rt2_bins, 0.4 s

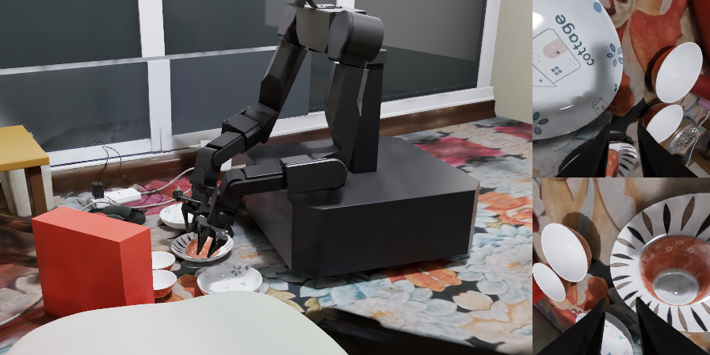R 542 9 102, 32 25 -91, -73 -54 -41, 33. L 542 174 103, 41 -2 -91, 91 -5 41, 29. Base. Camera 837 1706 895, -28 -90 -34, -95 30 0

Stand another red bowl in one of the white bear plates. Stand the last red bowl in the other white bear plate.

0 128 128 128 128 128 128 169 128 128 128 128 128 128 178 143 132 128
